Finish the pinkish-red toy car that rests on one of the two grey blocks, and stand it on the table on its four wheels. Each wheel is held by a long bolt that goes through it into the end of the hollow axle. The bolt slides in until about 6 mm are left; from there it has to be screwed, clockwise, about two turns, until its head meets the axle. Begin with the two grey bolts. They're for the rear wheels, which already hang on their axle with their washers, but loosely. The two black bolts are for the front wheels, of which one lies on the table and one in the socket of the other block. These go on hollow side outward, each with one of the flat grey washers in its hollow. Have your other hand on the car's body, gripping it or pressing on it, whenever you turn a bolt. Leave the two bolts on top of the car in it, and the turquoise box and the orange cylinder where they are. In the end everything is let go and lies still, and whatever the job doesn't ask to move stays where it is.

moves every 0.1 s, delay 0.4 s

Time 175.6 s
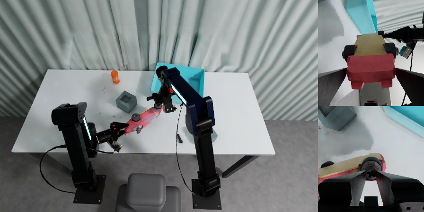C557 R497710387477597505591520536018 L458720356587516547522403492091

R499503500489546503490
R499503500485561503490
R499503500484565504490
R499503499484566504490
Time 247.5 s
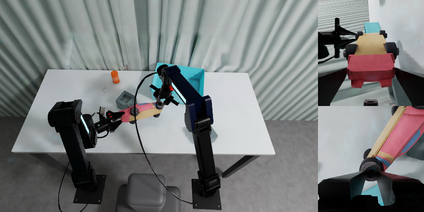C557 R501711386480598500428485568020 L453717369582515555479598505090

R500500501500503500500
hold
hold
hold
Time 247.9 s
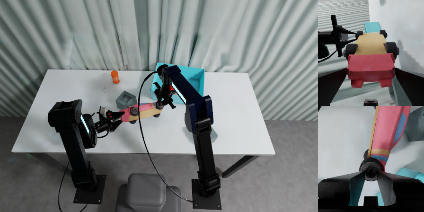C557 R501711386480598500447489584021 L453716369582515555479598505090

hold
R500500501500500500518
R500500501500500500518
R500500500500500500512
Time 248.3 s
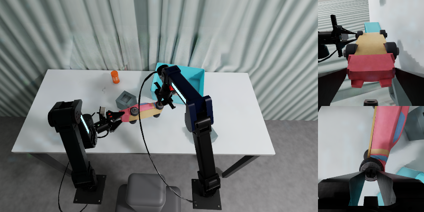C557 R501711386480598500449490585021 L453717369582515555479598505090

R502502498
R502502498
R501501499
hold
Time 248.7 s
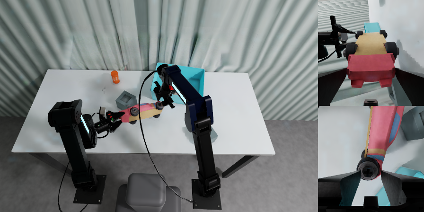C557 R500710387479598501450488586037 L453717369582515555479598504090

R501499500
hold
R501498500
R502498499
R502499500
R501499500
hold
